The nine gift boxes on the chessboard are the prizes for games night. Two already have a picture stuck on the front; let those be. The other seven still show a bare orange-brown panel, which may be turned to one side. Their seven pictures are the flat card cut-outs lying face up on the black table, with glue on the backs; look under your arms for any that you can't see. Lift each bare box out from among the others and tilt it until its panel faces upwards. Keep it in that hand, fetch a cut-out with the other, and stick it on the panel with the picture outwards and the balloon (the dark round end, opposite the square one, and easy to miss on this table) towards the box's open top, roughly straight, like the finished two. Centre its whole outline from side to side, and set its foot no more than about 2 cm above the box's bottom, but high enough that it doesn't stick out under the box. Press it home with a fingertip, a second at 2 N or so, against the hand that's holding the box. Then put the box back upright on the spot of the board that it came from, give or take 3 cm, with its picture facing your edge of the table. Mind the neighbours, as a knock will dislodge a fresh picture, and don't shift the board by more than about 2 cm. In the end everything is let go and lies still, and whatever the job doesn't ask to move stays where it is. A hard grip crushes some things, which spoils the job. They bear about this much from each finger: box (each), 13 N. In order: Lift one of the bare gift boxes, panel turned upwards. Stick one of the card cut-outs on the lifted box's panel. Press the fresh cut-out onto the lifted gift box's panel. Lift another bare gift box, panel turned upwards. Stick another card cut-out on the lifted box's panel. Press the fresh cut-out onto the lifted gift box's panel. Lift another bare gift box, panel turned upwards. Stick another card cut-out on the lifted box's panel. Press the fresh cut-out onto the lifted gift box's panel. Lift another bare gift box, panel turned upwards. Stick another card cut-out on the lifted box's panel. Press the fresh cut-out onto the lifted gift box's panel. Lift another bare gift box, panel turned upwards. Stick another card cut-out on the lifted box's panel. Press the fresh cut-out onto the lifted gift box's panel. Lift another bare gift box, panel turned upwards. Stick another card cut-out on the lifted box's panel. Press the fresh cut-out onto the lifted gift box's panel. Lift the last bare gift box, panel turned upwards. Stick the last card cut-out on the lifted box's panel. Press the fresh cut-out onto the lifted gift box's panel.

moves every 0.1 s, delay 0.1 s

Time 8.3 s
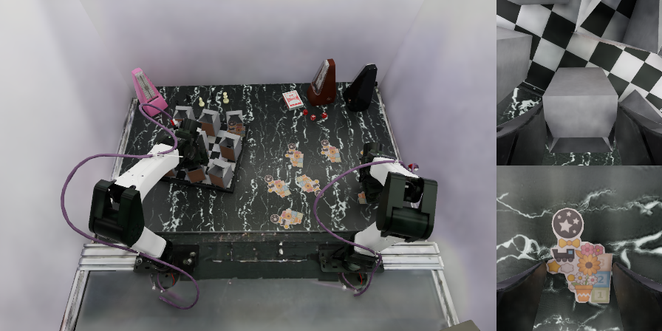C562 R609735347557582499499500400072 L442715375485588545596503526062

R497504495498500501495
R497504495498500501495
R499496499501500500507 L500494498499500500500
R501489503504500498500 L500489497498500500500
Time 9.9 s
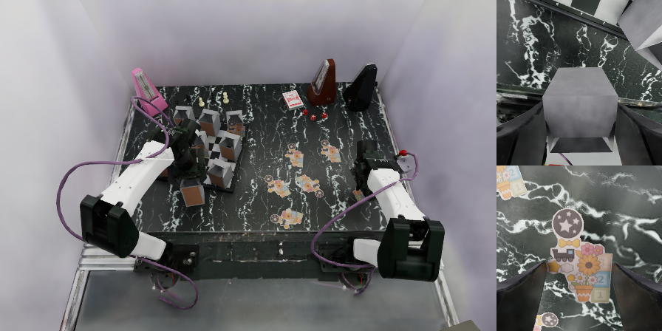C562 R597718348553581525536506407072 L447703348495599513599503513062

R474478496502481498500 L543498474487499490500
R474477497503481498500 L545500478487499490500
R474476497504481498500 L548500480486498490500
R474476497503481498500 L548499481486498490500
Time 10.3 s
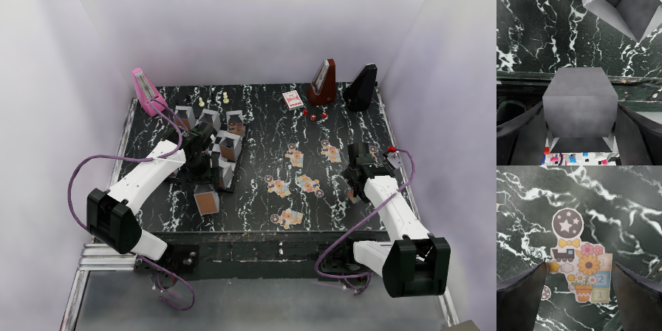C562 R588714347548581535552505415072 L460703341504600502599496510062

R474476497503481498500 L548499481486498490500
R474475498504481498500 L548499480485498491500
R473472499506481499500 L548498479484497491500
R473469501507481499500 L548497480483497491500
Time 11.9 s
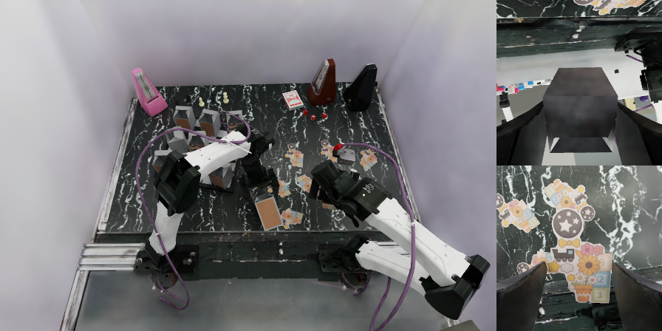C562 R554697337508577563597507479072 L507708328527580446596483524062

R457466487509474505500 L507498499471487498500
R456466487509474506500 L503499505474487499500
R454468485509474506500 L501498505478489499500
R452470485508475507500 L501496503482491499500
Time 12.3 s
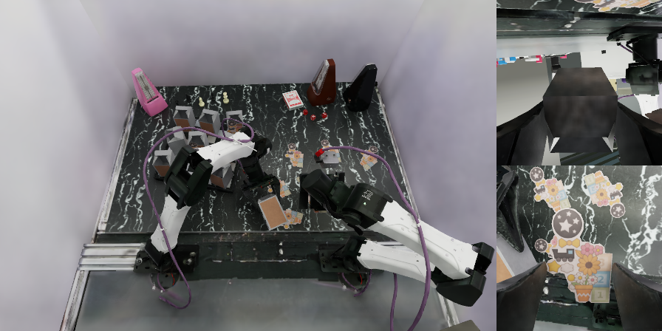C562 R540691331488574566599508509072 L509713327533564431593492536062

R462472492508482507500 L502492500486493498500
R462474493507483508500 L502490499490495498500
R463477493507484508500 L501489499492496498500
R460477490507483509500 L500490499493496499500
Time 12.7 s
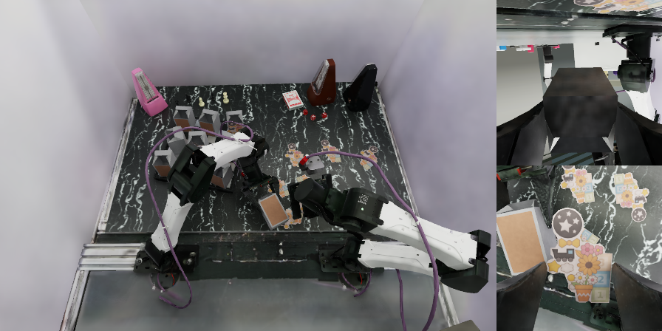C562 R532690326476574563595506529072 L510714328536559428591495541062

R467476494506487510500 L500490499493496499500
R471478496506490509500 L500490499493496499500
R474479497506491509500 L499492499494497500500
R473481495505490508500 L499495499496498500500
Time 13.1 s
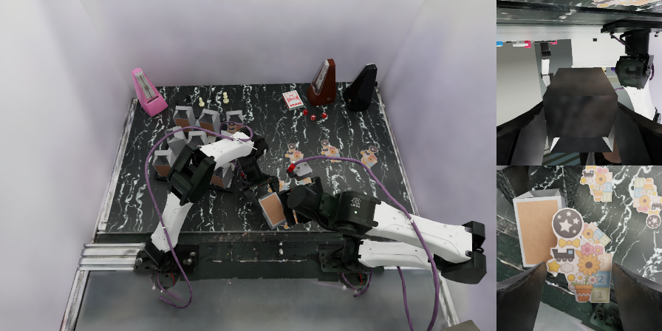C562 R526691323469574560591505541072 L510713328538556426590495543062

R474482496505491508500 L499497499
R477483498505493508500
R478483498505493508500
R479485497504494507500
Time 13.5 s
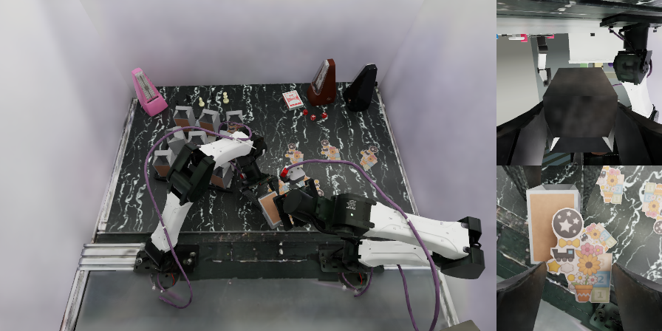C562 R523691321466574558588504547072 L510711328539554425590496544062

R479487497504494507500
R480488497504494506500
R482486499504495507500
R485486500503497508500
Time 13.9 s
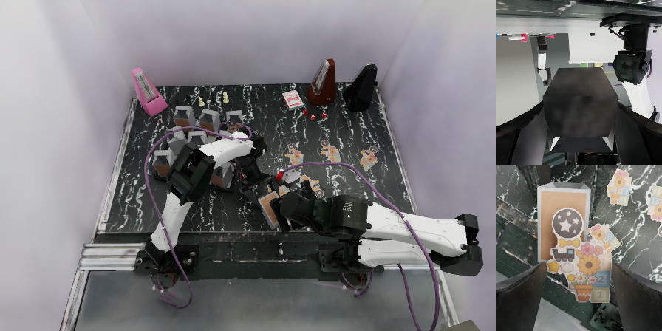C562 R520691319463573557586503551072 L510711328539554425590496544062

R487485501503498508500
R487486501503498508500
R487486501503498507500
R487486501503498508500
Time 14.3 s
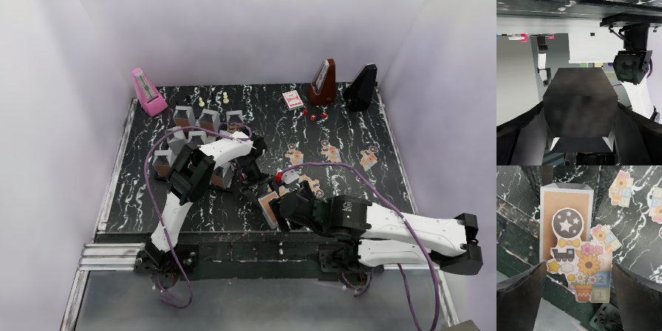C562 R520691319462573557585503553072 L510711328539554425590496544062

R489487501503498507500
R492488502502499506500
R495491501502500504500
R498493501
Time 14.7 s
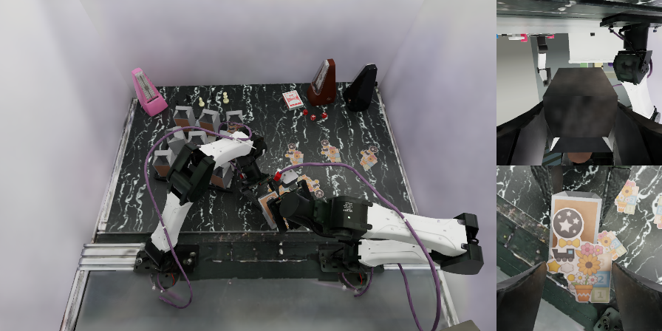C562 R517689319458570557584506554072 L510711328539554425590496544062

R499495501
R500496502
R500496502
R500496502
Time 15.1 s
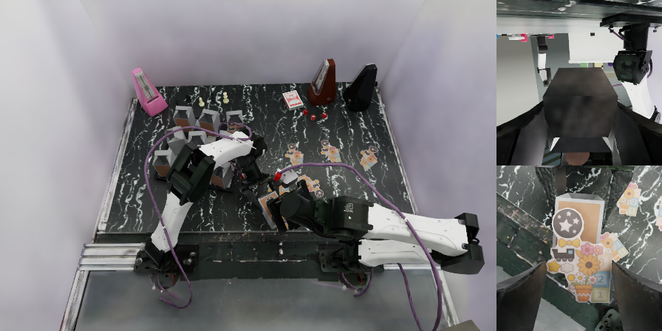C562 R516689319457570557583507555072 L510711328539554425590496544062

R501498502
R501499502
R502501501
R502501501
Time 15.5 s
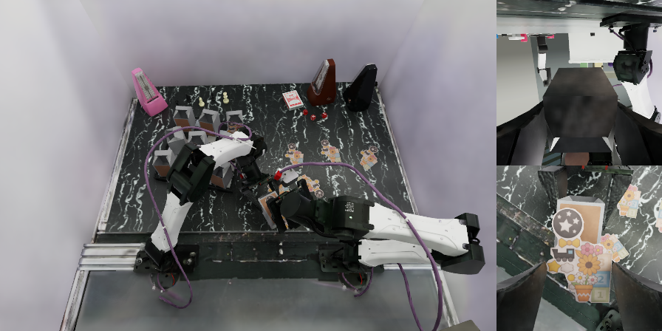C562 R516688319456569558583507555072 L510711328539554425590496544062

hold
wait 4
R495503506499502497500
R489504512498504495500
R484508517497505492500
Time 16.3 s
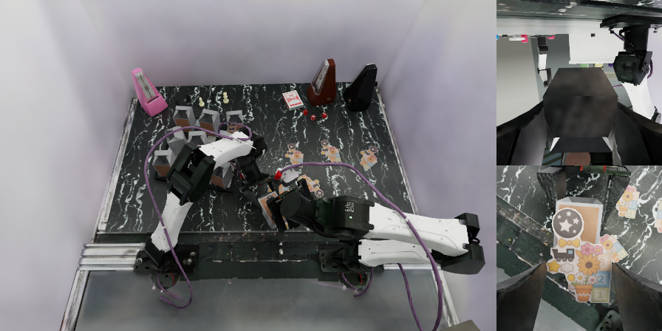C562 R516687320457569559584507554072 L510711328539554425590496544062

R483510518497505492500
R486513516497504492500
R490508510498503495500
R491505508498502497500
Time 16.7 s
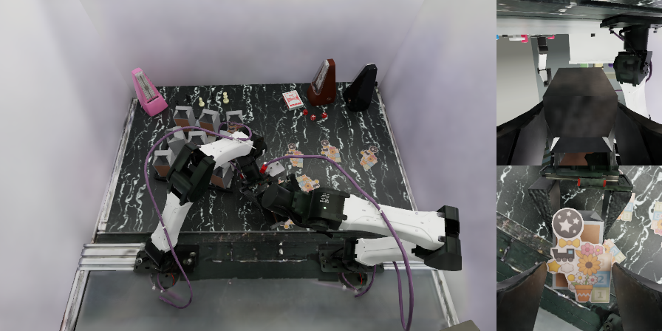C562 R511691325467574559587500549072 L510711328539554425590496544062

R493506506498501497500
R495510506498501496500
R495510505498501496500
R495510504498501496500
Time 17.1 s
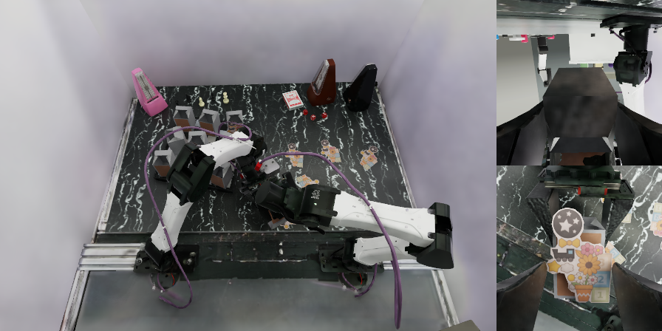C562 R510693327471575559588497548072 L510711328539554425590496544062

R496510503498501496500
R497509503498501497500
R499507502
R499504502
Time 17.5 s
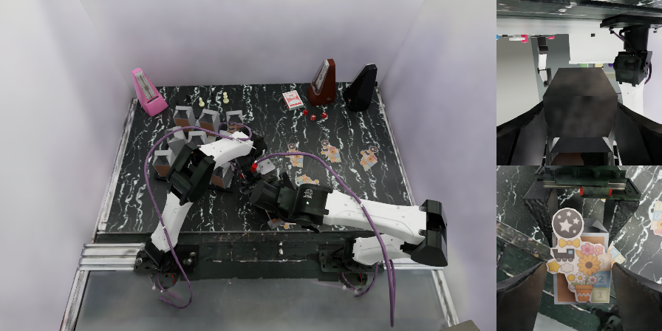C562 R509695327473577558588495547072 L510711328539554425590496544062

R499503502
R499503502
R499503502
R499503501
R498502500
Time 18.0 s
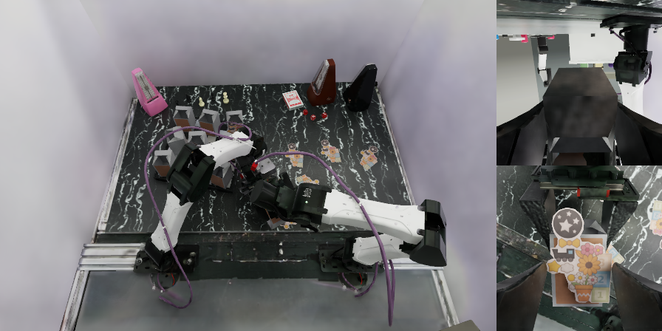C562 R509696328475578558588494547072 L510711328539554425590496544062

R498500499
R498500499
R498499499
hold
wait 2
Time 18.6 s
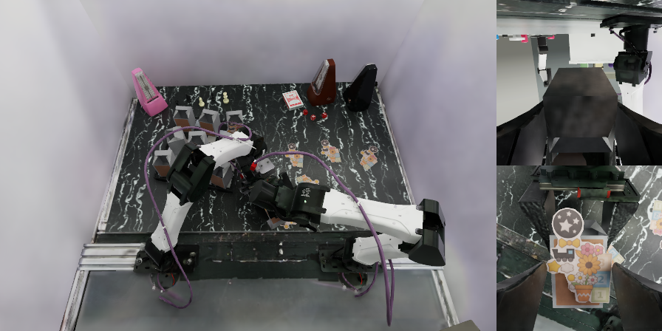C562 R509696328475578558588494546072 L510711328539554425590496544062

hold
hold
R500500500500500500514
R500500500500500500511
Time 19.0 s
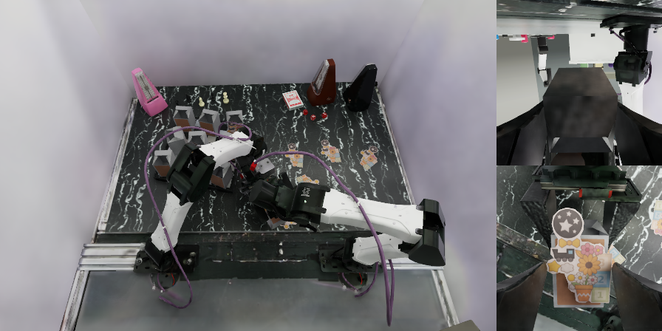C562 R509696328475578557588495547072 L510711328539554425590496544062

R500500500500500500508
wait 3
R500494499501499502500
R501487499502499505500
R503483499502500506500
R506479500503500508500
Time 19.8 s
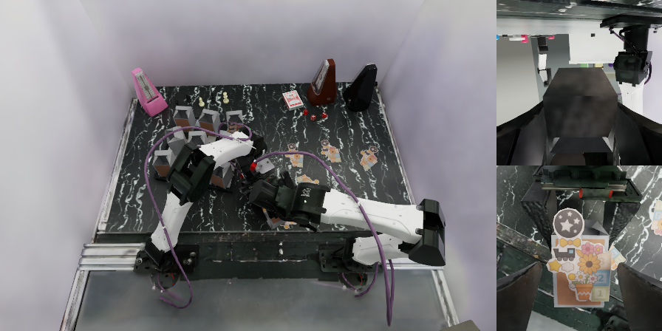C562 R509695328474578557588495547083 L510711328539554425590496544062

R518481506503504508500
R527486510503507507500
R527493510502507504500
R527506507501506500500
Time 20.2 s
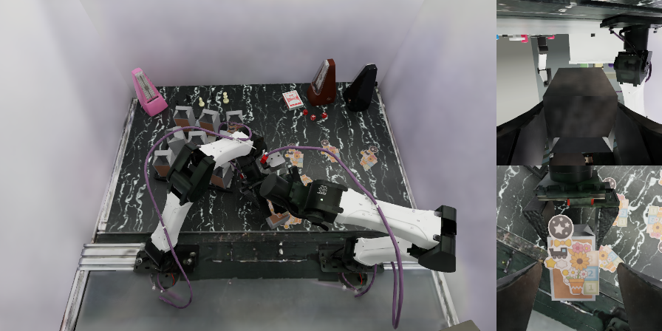C562 R512688330469573561590503542083 L510711328539554425590496544062

R524514505499505497500
R524518505498506495500
R519514503499504497500
R513515500498502496500
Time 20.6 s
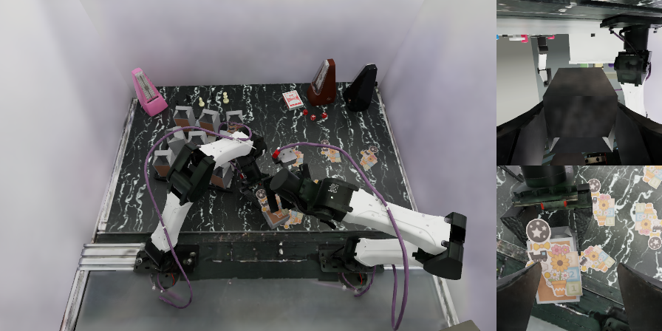C562 R518689333473572564593503536083 L510711328539554425590496544062

R510517498498500495500
R507517498498500494500
R505519498497500493500
R504521497497499492500
